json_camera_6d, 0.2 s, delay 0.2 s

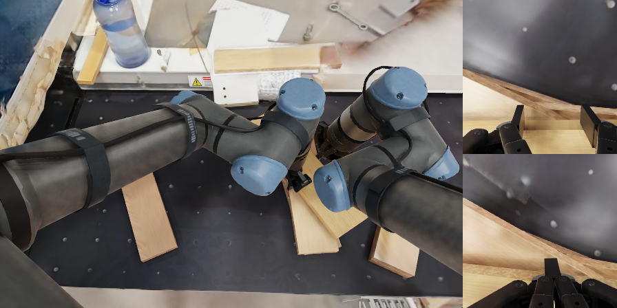R 228 4 760, -15 36 92, 52 82 -24, 0. L 131 57 738, 6 48 88, -52 -74 44, 57. Camera 752, -2 -49 -87
{"right": {"position": [0.228, 0.004, 0.760], "rotation": [0.842, -0.441, 0.310, 0.518, 0.821, -0.240], "gripper": 0.000}, "left": {"position": [0.131, 0.057, 0.738], "rotation": [-0.853, 0.480, -0.204, -0.518, -0.736, 0.437], "gripper": 0.057}}

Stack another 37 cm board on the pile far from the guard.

{"right": {"position": [0.224, -0.020, 0.716], "rotation": [0.839, -0.442, 0.319, 0.521, 0.820, -0.235], "gripper": 0.000}, "left": {"position": [0.134, 0.028, 0.693], "rotation": [-0.853, 0.488, -0.188, -0.518, -0.738, 0.433], "gripper": 0.058}}
